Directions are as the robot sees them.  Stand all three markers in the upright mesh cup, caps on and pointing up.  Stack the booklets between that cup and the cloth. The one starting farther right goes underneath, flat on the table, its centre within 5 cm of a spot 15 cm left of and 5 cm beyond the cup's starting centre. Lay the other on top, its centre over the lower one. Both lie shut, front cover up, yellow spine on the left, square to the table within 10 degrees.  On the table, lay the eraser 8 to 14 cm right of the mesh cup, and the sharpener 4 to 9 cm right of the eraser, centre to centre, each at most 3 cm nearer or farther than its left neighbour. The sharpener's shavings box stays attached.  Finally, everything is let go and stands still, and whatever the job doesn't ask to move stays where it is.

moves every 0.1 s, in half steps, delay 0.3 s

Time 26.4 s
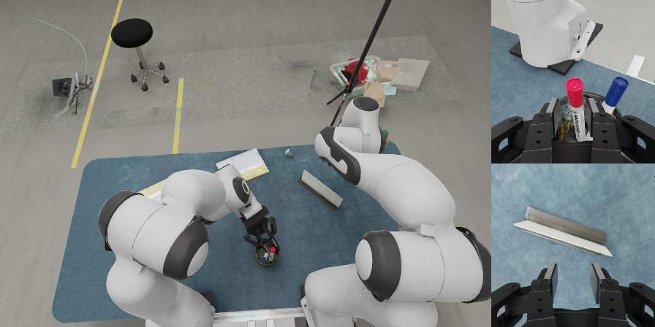C559 R577737388500600500591500458033e571631276 L516766320549561438419507442027e452634291

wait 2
L492476509
L486454520
L460438539505494513500
L437424556510488528500
L417448560515476550500
L409474556519468563500
L405502549523464573500
L404522539525462578500
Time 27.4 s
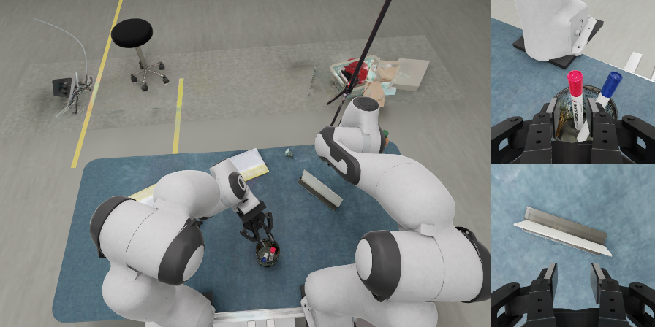C559 R577737388500600500591500458033e571631276 L510761327547567442421502438027e449633286

L405532537527460579500
L407532538527460579500
L408530540528460577505
L407528544528460577505
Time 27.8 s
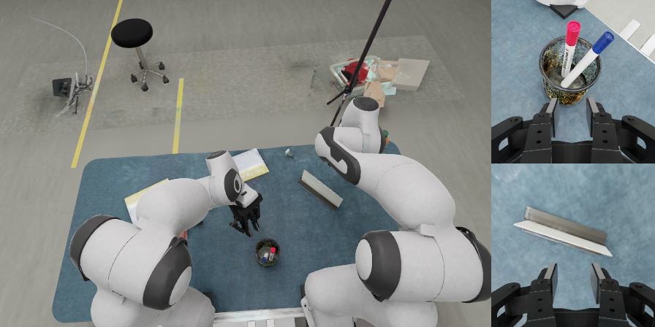C559 R577737388500600500591500458033e571631276 L497763335527587458437483424027e446631278

L406528547530460576505
L407530551530458576500
L412534553530458576500
L416540556530458574500
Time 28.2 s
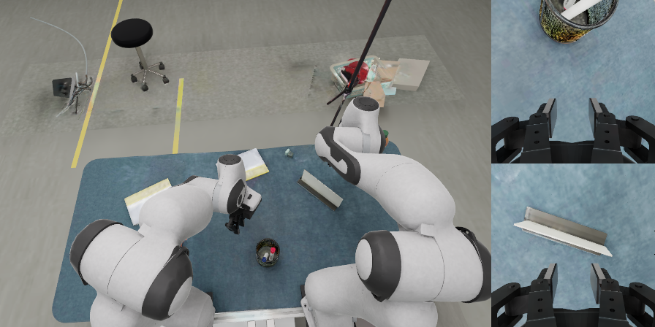C559 R577737388500600500591500458033e571631276 L483769341497596472462473411032e447631276

L421544559527460573500
L424544562525458574500
L429542564525460572500
L432540568524462570500
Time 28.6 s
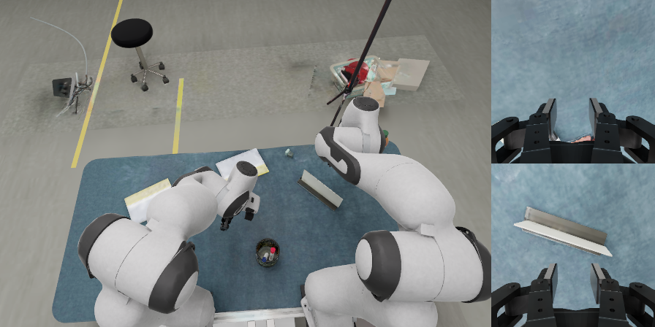C559 R577737388500600500591500458033e571631276 L468773346464592483490479403032e450632282

L438540561521468561500
L442540554519474550500
L448538545517482537500
L449534536514488529500
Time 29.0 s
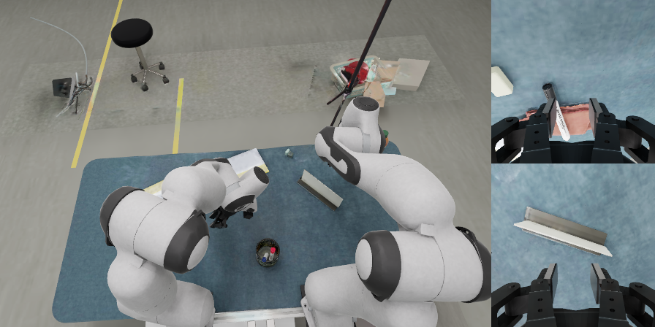C559 R577737388500600500591500458033e571631276 L457779351439577482514489402032e452637298

L458524531513494521500
L465516527512496517500
L476504529511500513500
L485498530512500511500
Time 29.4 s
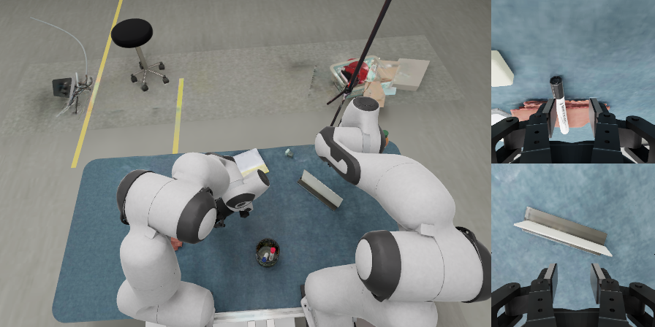C559 R577737388500600500591500458033e571631276 L450785352432570479524494403032e454642309

L489496531511502509500
L491496530511502509500
L491496530511502509500
L491496530511502509500
